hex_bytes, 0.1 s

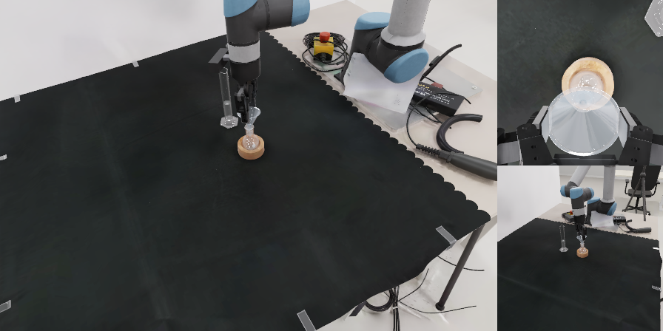R -26 576 694, 2 99 -14, 25 13 96, 56. Camera 720, -3 76 65, 100 5 0

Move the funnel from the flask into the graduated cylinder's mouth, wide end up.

7FC8026FA800800800CE2
